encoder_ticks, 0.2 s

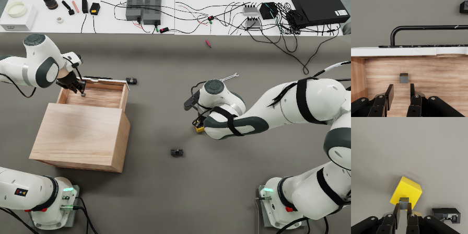R joints 32 10 15 -139 -5 148 6, 328 -168 88, -1 -2 -100, 71 -70 0, 16. L joints -12 -4 3 -142 0 139 -4, 462 449 176, 0 -1 -100, -8 -100 1, 30. Camera -54 -17 1074, 39 -1 -92, 0 -100 1
2408,2167,2215,466,1987,3731,2121,16,1917,2004,2077,429,2047,3627,1999,30

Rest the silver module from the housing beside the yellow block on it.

2410,2180,2210,464,1973,3755,2127,0,1917,2004,2077,429,2047,3627,1999,31
